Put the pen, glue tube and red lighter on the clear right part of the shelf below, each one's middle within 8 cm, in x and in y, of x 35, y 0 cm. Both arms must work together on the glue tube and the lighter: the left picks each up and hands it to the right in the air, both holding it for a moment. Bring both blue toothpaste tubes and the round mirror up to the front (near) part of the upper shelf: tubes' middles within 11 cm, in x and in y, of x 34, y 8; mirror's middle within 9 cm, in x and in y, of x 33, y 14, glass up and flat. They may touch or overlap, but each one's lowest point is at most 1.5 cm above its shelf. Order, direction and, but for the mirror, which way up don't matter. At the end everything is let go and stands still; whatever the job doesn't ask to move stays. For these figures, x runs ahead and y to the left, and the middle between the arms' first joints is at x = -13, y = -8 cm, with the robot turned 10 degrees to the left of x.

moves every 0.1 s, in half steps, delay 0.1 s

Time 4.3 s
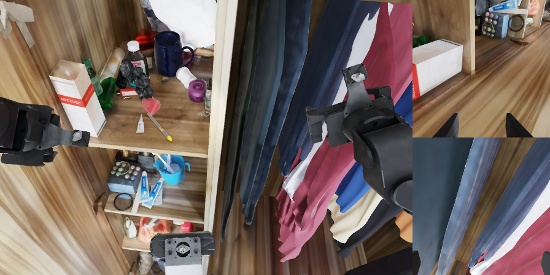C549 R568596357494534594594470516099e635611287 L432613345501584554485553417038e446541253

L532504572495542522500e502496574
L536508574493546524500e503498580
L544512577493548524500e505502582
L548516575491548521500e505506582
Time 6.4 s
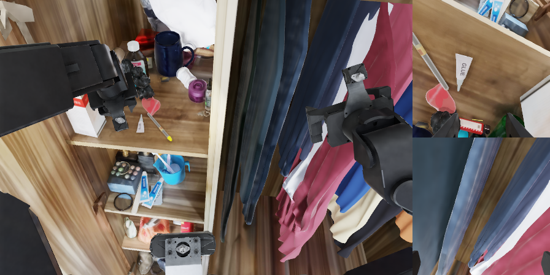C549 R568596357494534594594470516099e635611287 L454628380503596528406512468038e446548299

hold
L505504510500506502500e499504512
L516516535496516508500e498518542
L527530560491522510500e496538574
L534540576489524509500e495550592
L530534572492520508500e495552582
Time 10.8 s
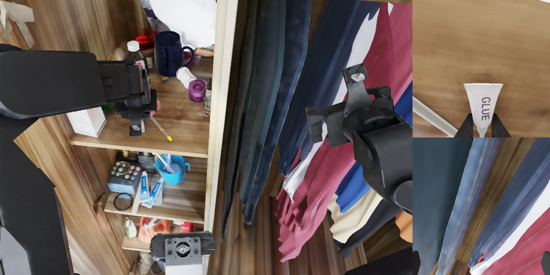C549 R568596357494534594594470516099e635611287 L461648392498598521401500490014e445559319

L500500500500500500495
L500500500500500500495
L500500500500500500506
hold
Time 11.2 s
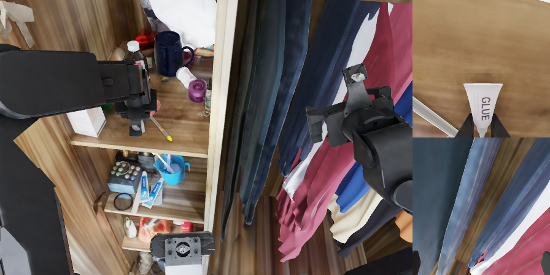C549 R568596357494534594594470516099e635611287 L461648392498598521401500490014e445559319

hold
hold
L500498498502502498500e498496496
L501494490506504498500e497488484
L499488478512502497500e496476468
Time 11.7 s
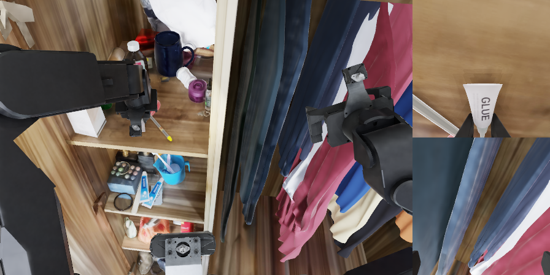C549 R568596357494534594594470516099e635611287 L462648392499598522400501491014e445559318

L502484458516504493500e495464450
L501480444521506491500e494456434
L496476434525502489500e491452421
L489476421527498486500e487454411
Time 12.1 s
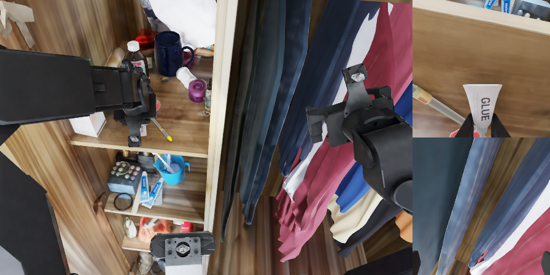C549 R568596357494534594594470516099e635611287 L464644385506591540401509494014e445552307

L487476411527494484500e488456405
L481476407527488484500e488460401
L480478405527486484500e488466401
L476480404525482483500e490474403
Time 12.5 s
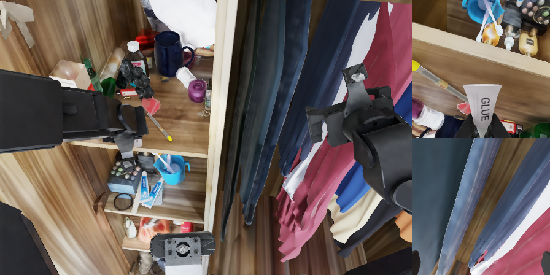C549 R568596357494534594594470516099e635611287 L462637371513577562403524490014e444544289

L471482406523480483500e489480409
L473484414523480485500e489486417
L472490426519480487500e490490431
L479496441511486491500e491494447
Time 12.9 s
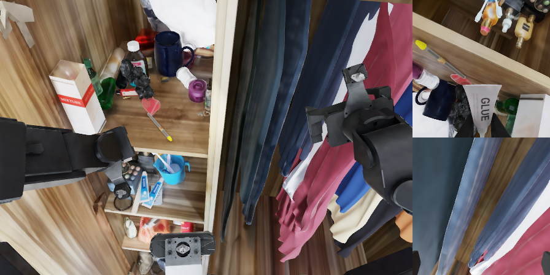C549 R568596357494534594594470516099e635611287 L456632356509563577409536481014e444541274

L486498461506492494500e492498465
L497496482504498496500e491500481
L498498492
L500496498
